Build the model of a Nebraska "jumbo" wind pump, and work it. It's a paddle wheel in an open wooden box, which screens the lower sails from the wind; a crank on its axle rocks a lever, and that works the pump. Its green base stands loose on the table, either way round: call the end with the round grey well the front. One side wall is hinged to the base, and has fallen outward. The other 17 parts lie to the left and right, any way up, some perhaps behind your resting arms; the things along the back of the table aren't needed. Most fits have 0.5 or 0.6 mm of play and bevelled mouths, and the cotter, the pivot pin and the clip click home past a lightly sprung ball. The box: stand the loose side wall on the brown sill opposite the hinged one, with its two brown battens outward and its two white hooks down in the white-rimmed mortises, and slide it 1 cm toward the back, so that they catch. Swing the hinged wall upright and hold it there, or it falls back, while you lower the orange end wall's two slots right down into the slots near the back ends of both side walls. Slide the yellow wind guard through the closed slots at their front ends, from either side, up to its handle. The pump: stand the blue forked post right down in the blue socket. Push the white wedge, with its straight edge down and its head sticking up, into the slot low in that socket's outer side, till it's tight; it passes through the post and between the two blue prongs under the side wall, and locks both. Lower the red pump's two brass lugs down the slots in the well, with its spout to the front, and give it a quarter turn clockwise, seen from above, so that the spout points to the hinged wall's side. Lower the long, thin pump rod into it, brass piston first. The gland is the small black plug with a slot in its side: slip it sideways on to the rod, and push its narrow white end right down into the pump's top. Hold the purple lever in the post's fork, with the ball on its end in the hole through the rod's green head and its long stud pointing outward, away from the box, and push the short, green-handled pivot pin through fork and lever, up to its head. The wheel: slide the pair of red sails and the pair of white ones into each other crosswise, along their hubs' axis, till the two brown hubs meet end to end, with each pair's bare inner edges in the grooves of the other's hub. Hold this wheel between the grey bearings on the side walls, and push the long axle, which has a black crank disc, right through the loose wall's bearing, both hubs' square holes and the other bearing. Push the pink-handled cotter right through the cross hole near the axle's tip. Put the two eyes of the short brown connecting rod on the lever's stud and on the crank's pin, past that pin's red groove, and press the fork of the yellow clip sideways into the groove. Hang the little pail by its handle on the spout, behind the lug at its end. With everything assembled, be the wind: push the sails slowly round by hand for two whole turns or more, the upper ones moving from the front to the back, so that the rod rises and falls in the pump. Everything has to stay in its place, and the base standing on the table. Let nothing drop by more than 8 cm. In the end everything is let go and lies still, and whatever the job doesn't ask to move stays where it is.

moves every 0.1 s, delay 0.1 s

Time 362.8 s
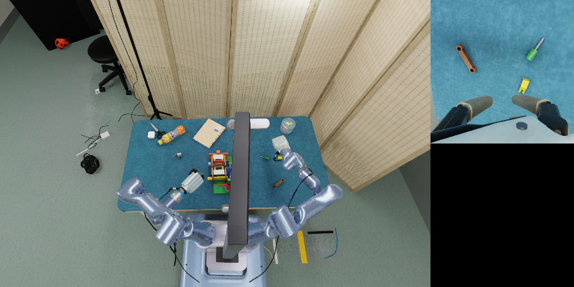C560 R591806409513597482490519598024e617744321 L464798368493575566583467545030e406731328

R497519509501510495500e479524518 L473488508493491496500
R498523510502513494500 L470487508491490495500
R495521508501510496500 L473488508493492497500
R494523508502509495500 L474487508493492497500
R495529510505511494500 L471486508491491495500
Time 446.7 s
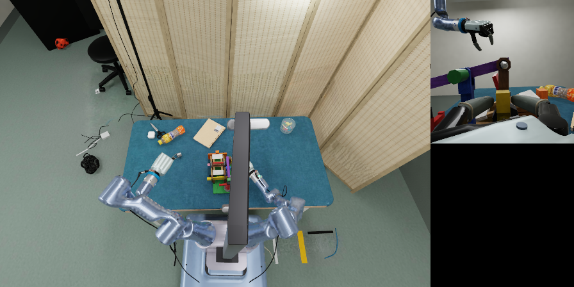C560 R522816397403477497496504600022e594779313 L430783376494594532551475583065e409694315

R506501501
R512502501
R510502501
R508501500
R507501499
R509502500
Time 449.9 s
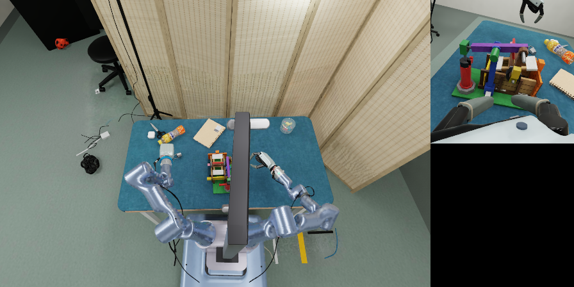C560 R550805391410543495485480597022e620758299 L428813409503599515485486598046e420718341

R513492496504500489500 L507522517497490495500
R515491495505499486500 L504527520496487494500
R513491497505499489500 L505521516497489495500
R514492496505500488500 L507522514496490495500
R517490494506499484500 L505526518496487495500
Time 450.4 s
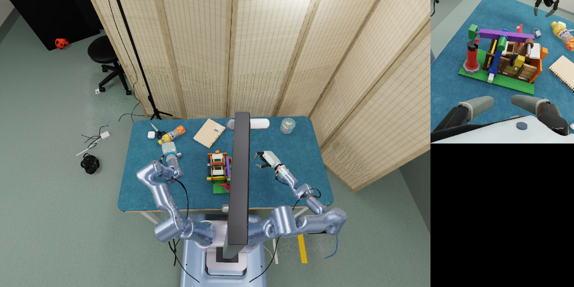C560 R556801389421561498478475594022e623752293 L429824418508599510465493593046e429727346

R519486494507499483500 L507524517497488495500
R520488494507499482500 L509521512497490495500
R520488494507499483500 L505512507498495497500
R520488494507499482500 L504504503
R520488494507499482500
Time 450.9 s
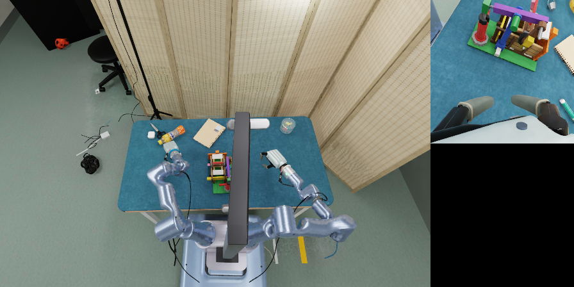C560 R565795386443582506468471590022e626746285 L430833424513599507450500587046e436735349

R519488494507499482500
R520488494508500482500
R520487493508500482500
R520488493507499483500
R519488494507499483500
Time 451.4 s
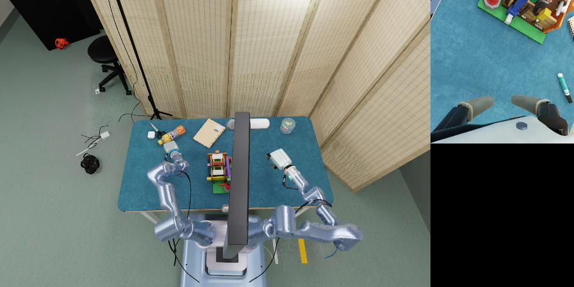C560 R574789383471594518457470585022e626741276 L430833424513599507450500587046e436735349

R512493496504500489500
R510494497503500491500
R511494497504499490500
R511492496504499490500
R508494497503500493500
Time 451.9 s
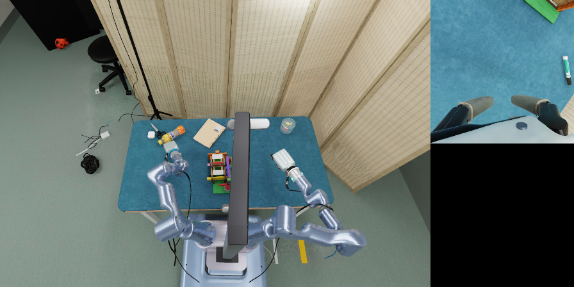C560 R581785381491596527449473581022e625738271 L430833424513599507450500587046e436735349

R506495498503500494500
R507496498503500494500
R506496498503500494500
R506496498502500494500
R506495498502500495500
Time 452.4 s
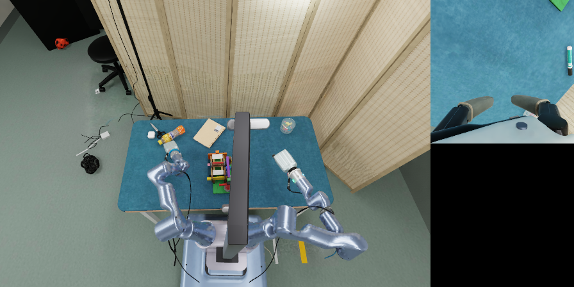C560 R584784381500595531446474580022e624736268 L430833424513599507450500587046e436735349

R505497499501500497500
R502499500
hold
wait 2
L500510500
L500518500
